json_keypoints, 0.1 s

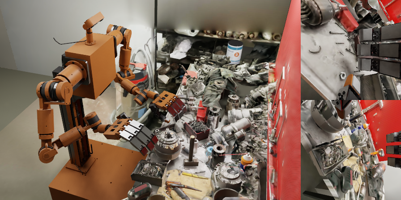R 465 -356 209, 55 25 -80, -37 93 3, 114, tips -129 -32 146, -226 -161 109, -205 -195 105, -176 -220 91. L 507 56 44, 32 13 -94, 92 19 34, 26, tips -133 66 123, -124 96 122, -99 122 122, -76 146 111. Camera 915 -1471 1281, -28 78 -56, 94 34 0
{"right": {"points": [398.7, -385.8, 305.0, 489.4, -418.5, 207.1, 440.3, -293.9, 211.6], "thumb": [-129.4, -31.9, 146.4], "index": [-225.9, -161.4, 108.9], "middle": [-204.5, -194.7, 104.6], "ring": [-176.5, -220.3, 91.2]}, "left": {"points": [469.1, 39.7, 156.2, 528.7, 59.9, 51.5, 485.9, 51.2, 35.7], "thumb": [-133.5, 65.6, 123.3], "index": [-123.7, 96.3, 122.1], "middle": [-99.1, 121.6, 121.5], "ring": [-75.5, 145.9, 110.5]}}

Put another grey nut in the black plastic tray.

{"right": {"points": [398.9, -385.8, 305.1, 489.5, -418.5, 207.1, 440.4, -294.0, 211.6], "thumb": [-129.5, -32.0, 146.3], "index": [-225.1, -161.0, 109.5], "middle": [-203.9, -194.3, 105.1], "ring": [-176.2, -220.0, 91.0]}, "left": {"points": [470.7, 44.8, 152.4, 531.3, 61.4, 47.7, 488.9, 55.5, 32.1], "thumb": [-133.7, 65.6, 123.2], "index": [-124.4, 96.9, 122.3], "middle": [-98.8, 121.3, 121.5], "ring": [-75.3, 145.6, 110.5]}}
